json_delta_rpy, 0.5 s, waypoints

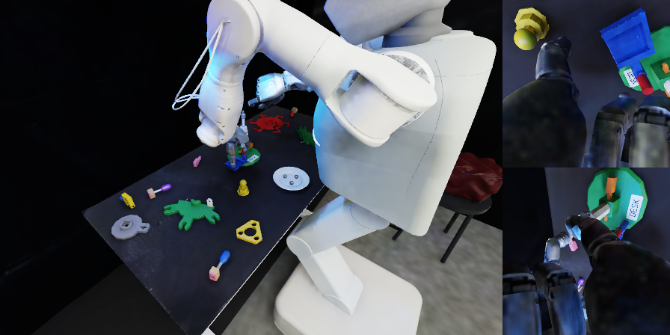R 474 -37 242, 67 -19 -72, -57 -74 -35, 19, tips -45 -80 199, -43 -106 199, -26 -75 100, -5 -78 93, 13 -85 83. L 434 136 105, 23 -2 -97, 29 -95 9, 85, tips -55 50 198, -57 149 199, -25 77 99, -4 79 94, 15 84 84. Camera -80 660 622, 51 -60 -62, -77 -64 0

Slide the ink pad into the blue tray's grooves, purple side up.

{"right": {"position": {"x": 0.2, "y": -2.2, "z": -3.5}, "rotation": {"roll": 0.8, "pitch": 1.4, "yaw": -0.5}, "grip": 0.22, "thumb": {"thumb_x": 0.1, "thumb_y": -0.2, "thumb_z": -0.1}, "index": {"index_x": 0.1, "index_y": 0.3, "index_z": -0.1}, "middle": {"middle_x": 0.0, "middle_y": 0.0, "middle_z": -0.1}, "little": {"little_x": 0.0, "little_y": -0.1, "little_z": 0.0}}, "left": {"position": {"x": 20.5, "y": -22.2, "z": -32.0}, "rotation": {"roll": 2.2, "pitch": -2.2, "yaw": -16.5}, "grip": 0.91}}
